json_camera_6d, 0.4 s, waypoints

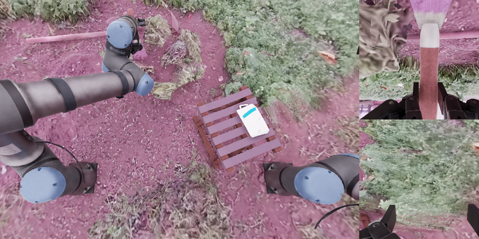R 537 -190 408, 1 -22 98, 100 2 -1, 88. L -224 -469 708, -10 -64 76, -99 12 -3, 25. Camera 760, -1 -26 -97
{"right": {"position": [0.537, -0.190, 0.408], "rotation": [0.019, -0.976, -0.218, 1.000, 0.021, -0.006], "gripper": 0.088}, "left": {"position": [-0.224, -0.469, 0.708], "rotation": [0.071, 0.757, 0.650, -0.992, 0.119, -0.031], "gripper": 0.025}}

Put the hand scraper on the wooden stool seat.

{"right": {"position": [0.537, -0.190, 0.408], "rotation": [0.019, -0.976, -0.218, 1.000, 0.021, -0.006], "gripper": 0.088}, "left": {"position": [-0.171, -0.425, 0.591], "rotation": [0.196, 0.958, 0.210, -0.978, 0.208, -0.034], "gripper": 0.000}}
